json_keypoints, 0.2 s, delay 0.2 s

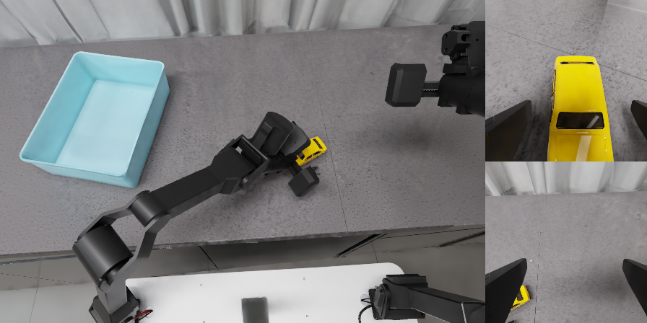R 347 -301 274, 76 0 -66, -2 -100 -2, 86. L 334 -131 23, 36 -71 -61, -89 -46 1, 86. Camera 10 18 686, 43 0 -90, -4 -100 -1
{"right": {"points": [256.1, -300.5, 352.3, 347.8, -248.1, 274.5, 345.6, -354.0, 272.7]}, "left": {"points": [290.7, -46.2, 96.1, 286.6, -155.5, 23.7, 380.8, -106.7, 22.4]}}

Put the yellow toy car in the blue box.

{"right": {"points": [256.1, -300.3, 352.3, 347.8, -248.0, 274.5, 345.6, -353.9, 272.8]}, "left": {"points": [291.9, -47.0, 94.8, 323.2, -138.0, 22.0, 346.5, -125.9, 21.7]}}
